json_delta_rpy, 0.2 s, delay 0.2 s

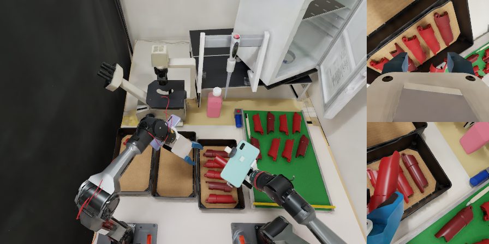R 232 -156 139, 58 30 -76, 75 -57 34, 35. L 279 -10 169, 14 -48 -87, 82 -43 38, 53. Camera -117 25 1007, 56 2 -83, 1 -100 -2

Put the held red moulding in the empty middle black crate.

{"right": {"position": {"x": 0.9, "y": 14.1, "z": 0.3}, "rotation": {"roll": -0.6, "pitch": 0.0, "yaw": 2.1}, "grip": 0.22}, "left": {"position": {"x": 0.9, "y": 0.3, "z": -0.1}, "grip": 0.42}}
